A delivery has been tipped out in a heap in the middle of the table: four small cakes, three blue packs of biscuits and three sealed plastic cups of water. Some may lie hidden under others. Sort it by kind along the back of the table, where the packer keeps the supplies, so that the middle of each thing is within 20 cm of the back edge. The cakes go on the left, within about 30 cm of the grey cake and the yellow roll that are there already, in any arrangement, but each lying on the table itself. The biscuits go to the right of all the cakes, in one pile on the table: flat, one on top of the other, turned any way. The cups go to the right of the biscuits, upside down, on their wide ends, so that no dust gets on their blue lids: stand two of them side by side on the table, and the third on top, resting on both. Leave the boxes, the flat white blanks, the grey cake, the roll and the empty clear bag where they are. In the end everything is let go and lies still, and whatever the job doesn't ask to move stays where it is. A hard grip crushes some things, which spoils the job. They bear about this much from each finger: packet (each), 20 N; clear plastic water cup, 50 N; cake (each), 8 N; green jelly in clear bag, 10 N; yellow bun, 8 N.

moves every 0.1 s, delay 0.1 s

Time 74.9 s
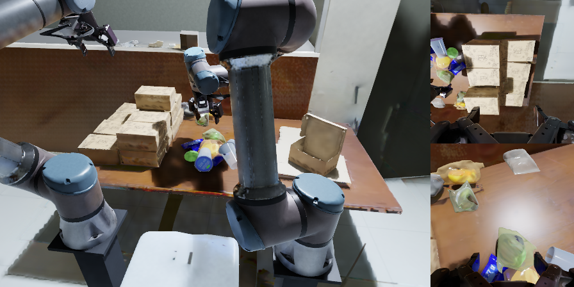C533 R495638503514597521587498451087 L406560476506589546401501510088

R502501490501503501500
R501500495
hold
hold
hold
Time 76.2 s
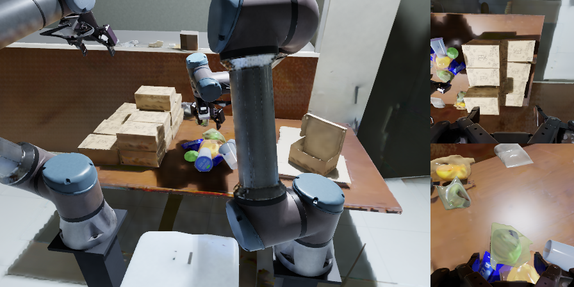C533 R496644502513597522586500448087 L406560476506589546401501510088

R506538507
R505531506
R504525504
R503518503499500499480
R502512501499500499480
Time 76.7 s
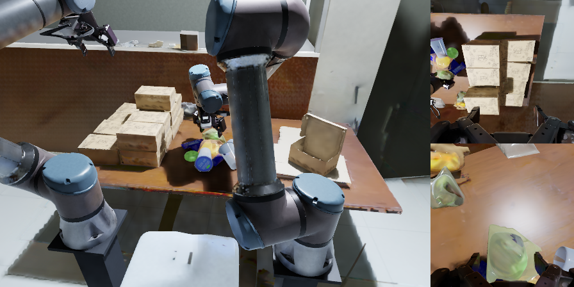C533 R498654504513597522586500448087 L406560476506589546401501510088

R502508501499500499480
R502505501
R501504501500500500491
R501503501
R501499500
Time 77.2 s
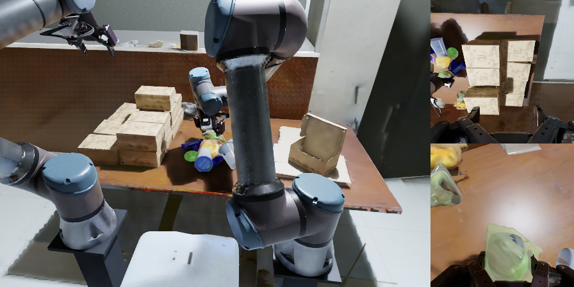C533 R498656505514597521586499449067 L406560476506589546401501510088

R501495500
R501486499
R501477499
R500478500
R500483501
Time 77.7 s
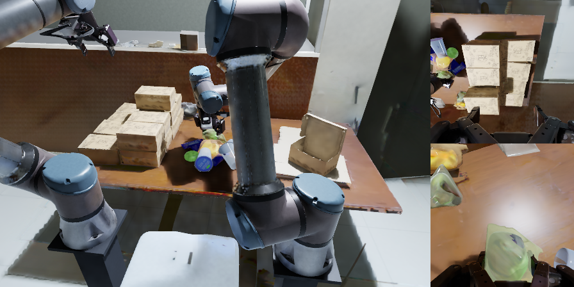C533 R498653504514597521586499449067 L406560476506589546401501510088

R500490501
R500494500
R500497500
R500498500
hold
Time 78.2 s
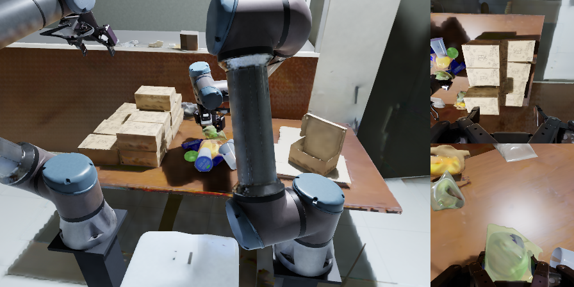C533 R498650504514597521586499449067 L406560476506589546401501510088

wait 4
R502486505499496500500
R503472509498492499500
R508471526494475498500
R513474540490458497500
R519484556487441497500
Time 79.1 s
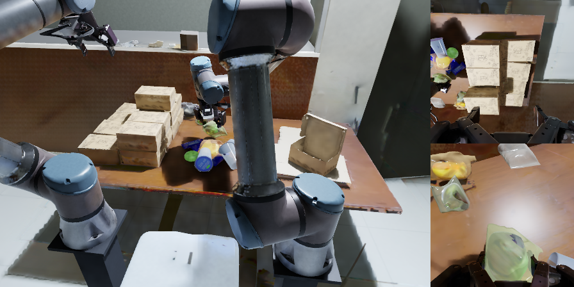C533 R499644508512597520591497459067 L406560476506589546401501510088

R523492567485428497500
R525500574486420498500
R526504578486415499500
R526510578488414501500
R527515578490413503500
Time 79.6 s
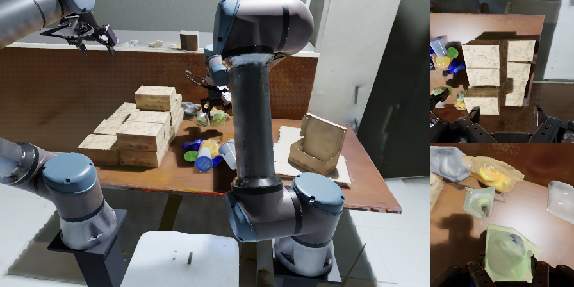C533 R505642528503599511595494532067 L406560476506589546401501510088

R523524565492425503500
R519531552494437504500
R513533536496456503500
R508533521497473502500
R504528511498486501500
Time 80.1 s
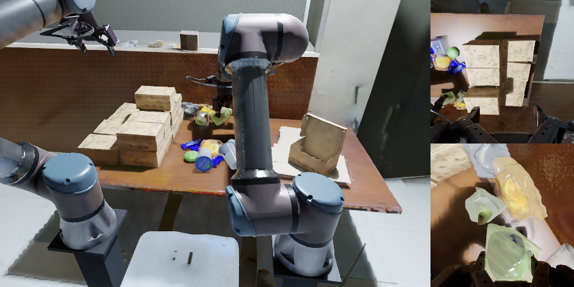C533 R511649544495600504556500583067 L406560476506589546401501510088

R502523505499493501500
R501516502500497500500
R500511501
R500508500500500500513
R500507499499500500513
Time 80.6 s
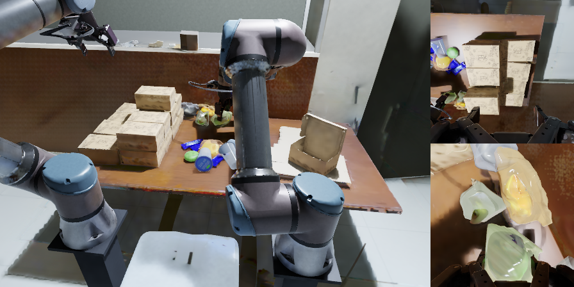C533 R511653546494600503552500586067 L406560476506589546401501510088

R500506499499500500513
R500505499499500500513
R500503499
hold
hold
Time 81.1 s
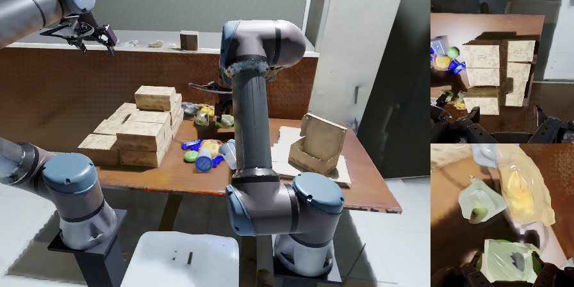C533 R511655545494600502552501586080 L406560476506589546401501510088

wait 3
R500481498
R501464496
R503458481492503496495
R505457467484506493495
R507468445473510487495
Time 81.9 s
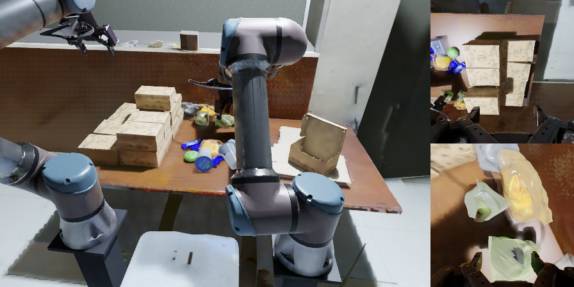C533 R512648543496600499553503585080 L406560476506589546401501510088

R508477427465513483490
R509484414460514479500
R510490406457515476500
R510494405456515474500
R510496406457514472504
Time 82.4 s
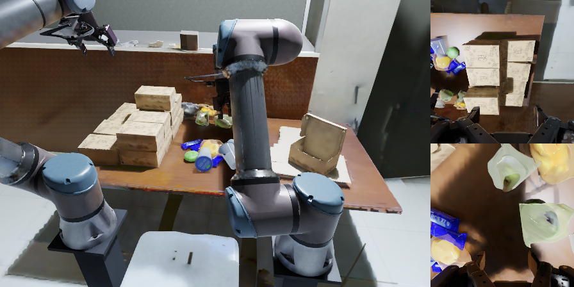C533 R515643519512591460567522571070 L406560476506589546401501510088

R511501416464511475505
R511505426470508478505
R508506448480505485505
R505505467487503490500
R503504481493501494500
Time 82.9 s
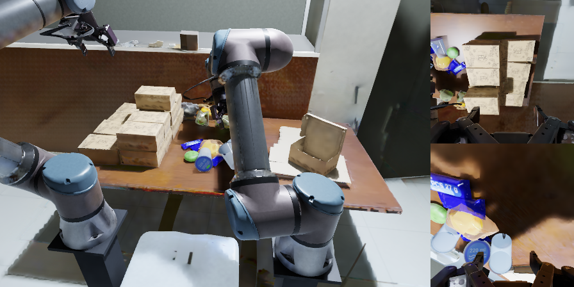C533 R518644498525569432579526556075 L406560476506589546401501510088

R501502490496501497500
R500501495
R500501497
hold
hold
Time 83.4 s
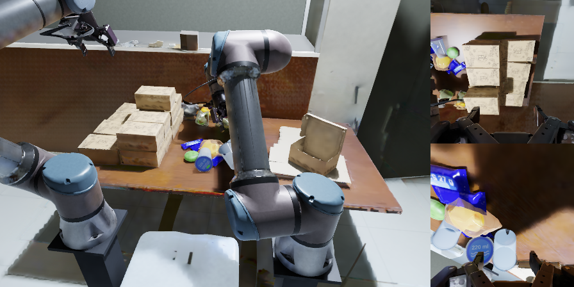C533 R518644495526566430580526554075 L406560476506589546401501510088

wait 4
R504510490
R507521480
R510527472
R512529469501499500500
R512527471
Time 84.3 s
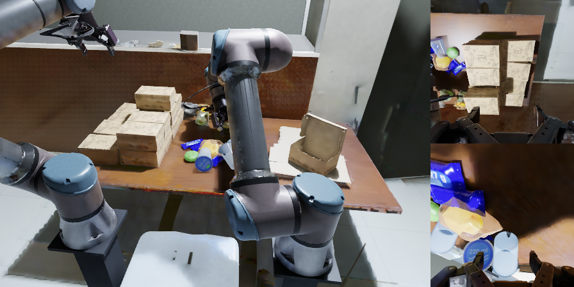C533 R520650490526566430580526554075 L406560476506589546401501510088

R510523474
R509518480
R507513484
R505509489501500500484
R504506492500500500484
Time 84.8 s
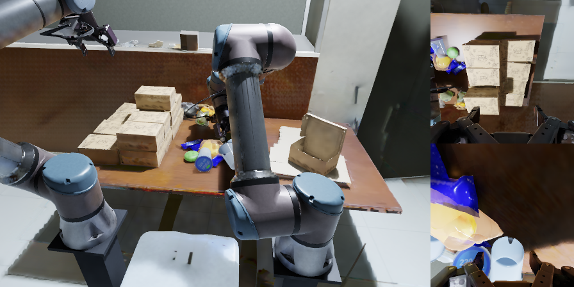C533 R522656483527566430580526555075 L406560476506589546401501510088

R503502496500500500484
R502500498
R501498500500500500460
R501497501501500500460
R501497502501500500460
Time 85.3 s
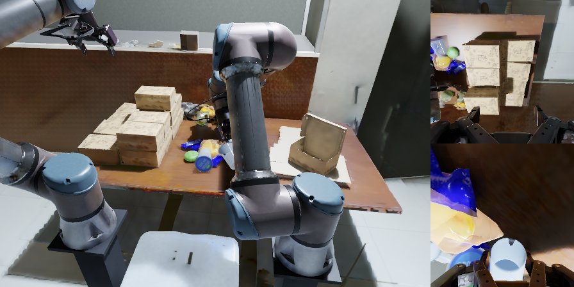C533 R523657482527566430579526555059 L406560476506589546401501510088

R501496502501500500460
R500494501500501500460
R500490501500501500460
R500482501500501500460
R500474502
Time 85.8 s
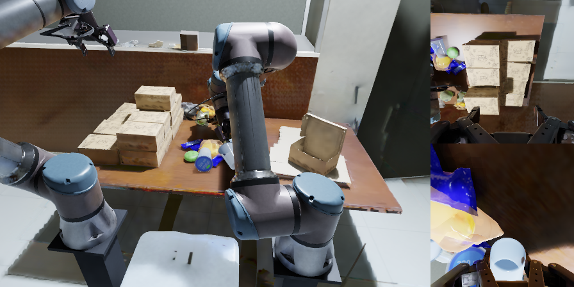C533 R523656482527566430580526555052 L406560476506589546401501510088

R501477501
R501482501
R501488501
R501493501
R500495501
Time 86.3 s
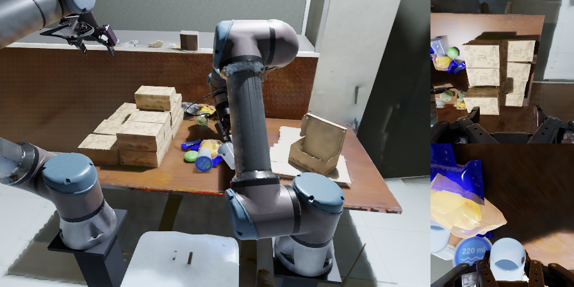C533 R523651482527566430580526554052 L406560476506589546401501510088

R500497501
R500498501
hold
hold
hold
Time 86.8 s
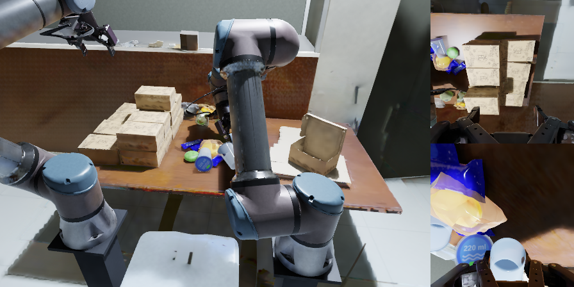C533 R523650483526566430580526554052 L406560476506589546401501510088

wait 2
R503487503502501498490
R507473506504502495490
R520469518513507484490
R531469530521512473490
R544476542531519463490
R554482552539524457490
R560487558546528455490
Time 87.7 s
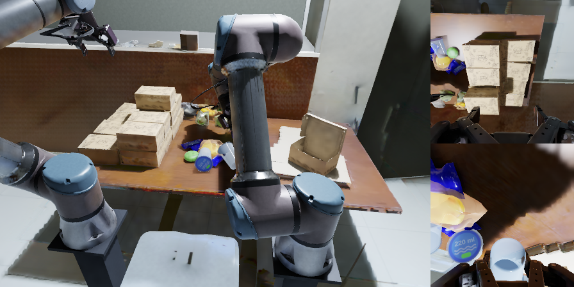C533 R531642491536572440588495547052 L406560476506589546401501510088

R564490560550531456490
R565491562554532459490
R566491563557533462490
R566491563560534466490
R566491563562534470490
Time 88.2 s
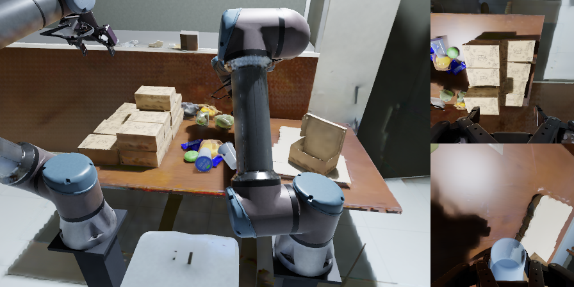C533 R550640510554578468582443499052 L406560476506589546401501510088

R566491563564534475490
R566491562566534479490
R565492562568533484490
R565492562569532488490
R561498557566529492490
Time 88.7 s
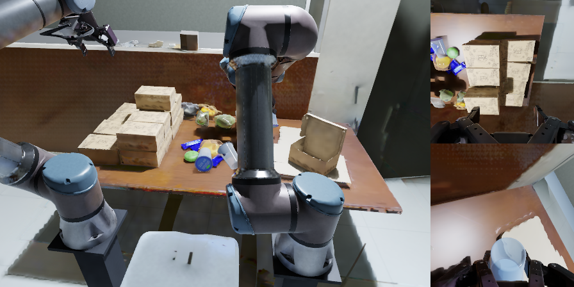C533 R569637530566575501556451433052 L406560476506589546401501510088

R557506552563526496490
R544515538549520498490
R531524526536514500490
R519526514522508500490
R510526507512504500490
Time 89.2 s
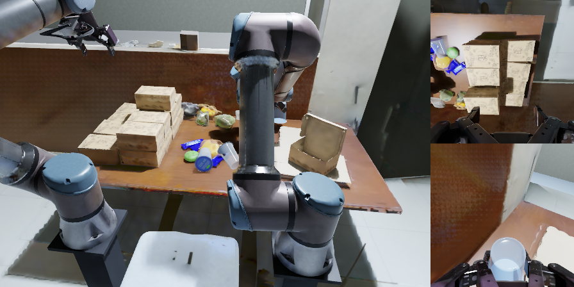C533 R583640543571566524537494407052 L406560476506589546401501510088

R505522503505502500490
R503519501
R501514499
R501510499
R501507499500500500514
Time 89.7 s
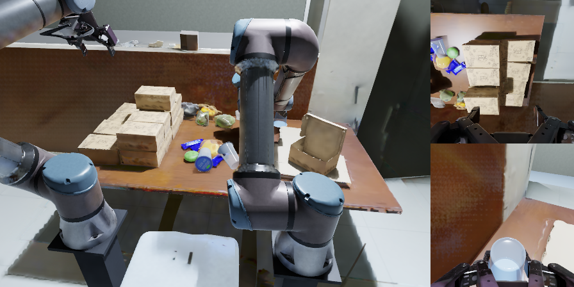C533 R584646544571565526535499406052 L406560476506589546401501510088

R500505499500500500513
R500504499500500500513
R500504499500500500513
R500503499500500500513
R500503499
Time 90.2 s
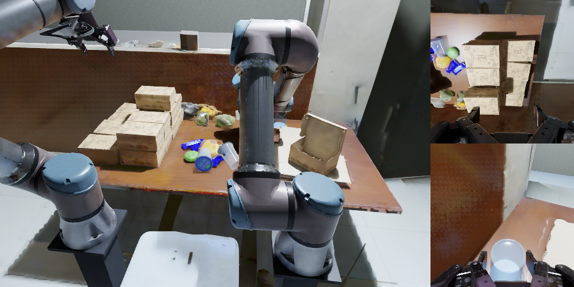C533 R584647544572565526535499406065 L406560476506589546401501510088

hold
hold
hold
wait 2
R490483496499500501500
R479466491498500501500
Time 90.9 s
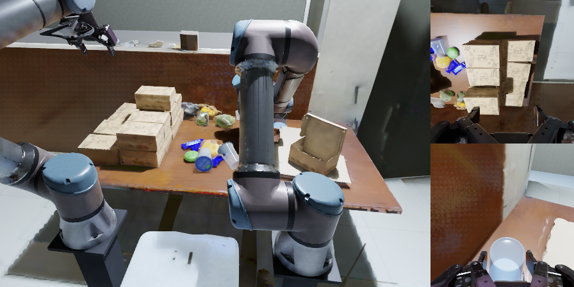C533 R584647544572565526535499406065 L406560476506589546401501510088

R457461478490497508521
R437461466483493514521
R421473453476489520521
R410482444472487524521
R404490437470484527510
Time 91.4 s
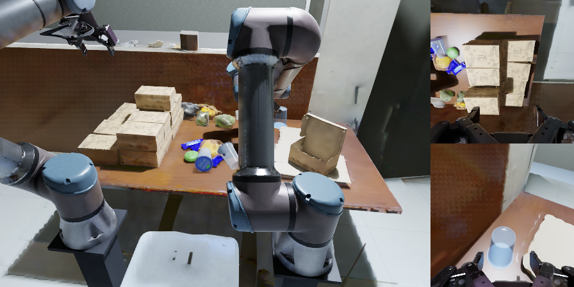C533 R568638535561577519542489410086 L406560476506589546401501510088

R401494434470483529500
R399496432471481531500
R398497432472481533500
R397497432474480534500
R397496433476479535500
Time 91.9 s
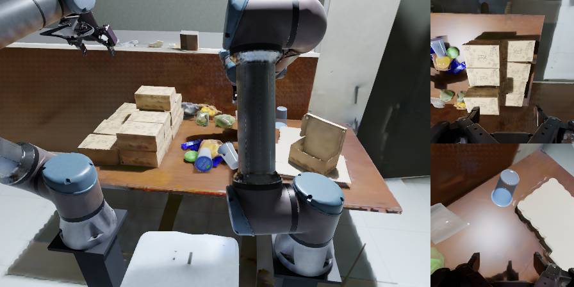C533 R539638515532595501563479425086 L406560476506589546401501510088

R397496433479479536500
R398496433480479537500
R408503438484481534500
R418510444487483530500
R441510460491488522500
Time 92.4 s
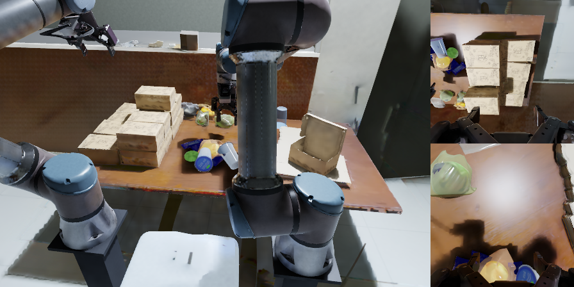C533 R509638496498598483582492444086 L406560476506589546401501510088

R462507474495492514500
R479504486497495508500
R489501493499498504500
R494499496
R497499498
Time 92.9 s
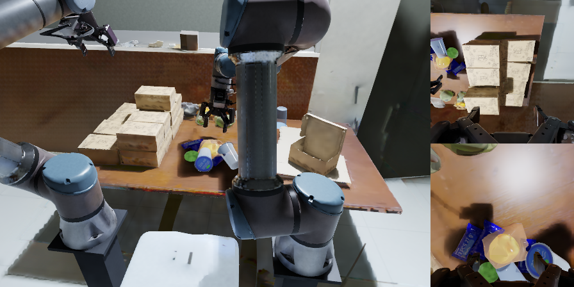C533 R500640489487597477586500450086 L406560476506589546401501510088

R498498499
hold
hold
hold
hold
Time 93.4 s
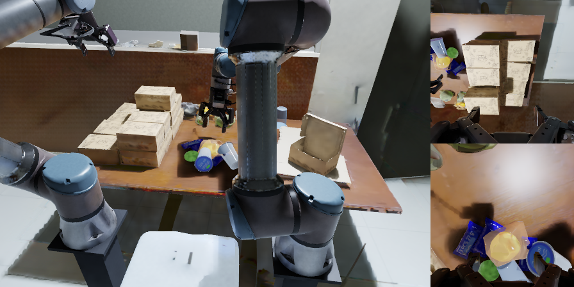C533 R500640489487597478586500450086 L406560476506589546401501510088

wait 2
R499515497
R497530494
R495541491
R494548489
R495544490
R495539490
R496531492
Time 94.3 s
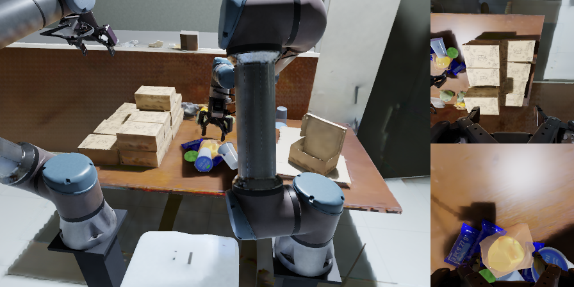C533 R498651487487597478586500450086 L406560476506589546401501510088

R497525493
R497517495499500500480
R498512496499500500480
R498508497499500500480
R499506498
